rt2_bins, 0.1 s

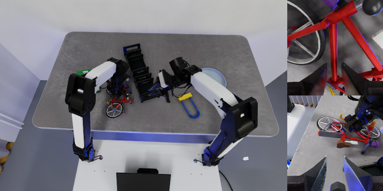R 284 -4 176, -14 81 -58, 99 17 0, 22. L 323 198 39, -18 15 -97, -61 -79 -1, 20. Camera -87 15 852, 46 2 -89, 3 -100 -1

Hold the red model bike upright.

0 128 128 128 128 128 128 189 128 128 129 128 128 128 190
